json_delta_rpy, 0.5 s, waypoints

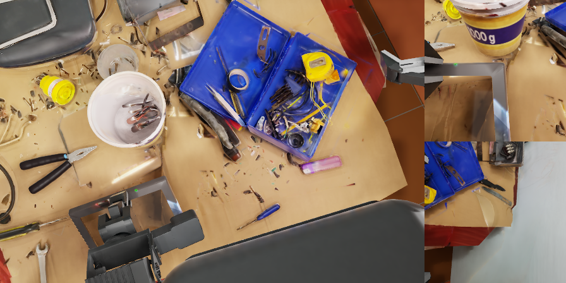R 359 -342 249, 78 19 -60, 24 -97 0, 107. L 238 188 99, 59 5 -81, -81 -5 -59, 15. Camera 170 34 881, 17 -5 -98, -27 -96 0

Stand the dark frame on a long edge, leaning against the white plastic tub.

{"left": {"position": {"x": 31.5, "y": -21.7, "z": 26.3}, "rotation": {"roll": 0.8, "pitch": -18.5, "yaw": -7.2}, "grip": 0.00}}
